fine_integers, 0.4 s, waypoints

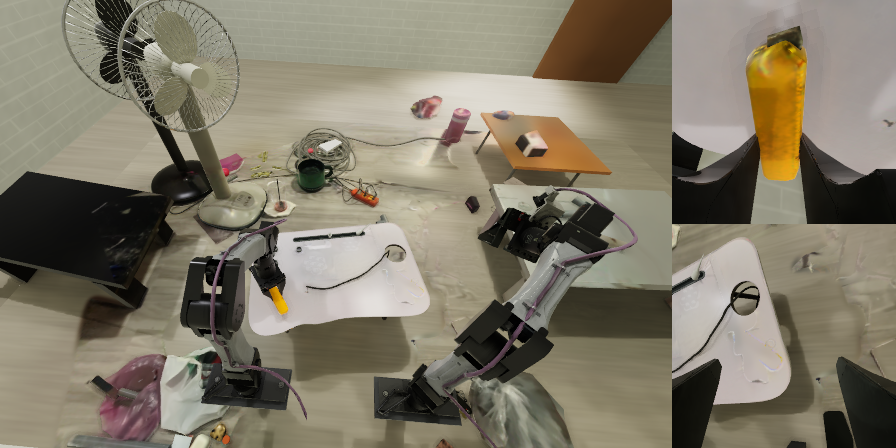R 336 -410 548, 78 18 -59, -6 -93 -36, 87. L 249 208 300, -3 0 -100, 60 -80 -2, 28. Camera -129 11 1126, 64 2 -77, 7 -100 3
33640,-40994,54766,-25395,3050,-12146,8700,24908,20835,30015,-29728,-9853,456,2833

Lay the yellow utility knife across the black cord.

33647,-40987,54766,-25377,3032,-12145,8700,31175,6314,31082,-30268,-8432,144,1176
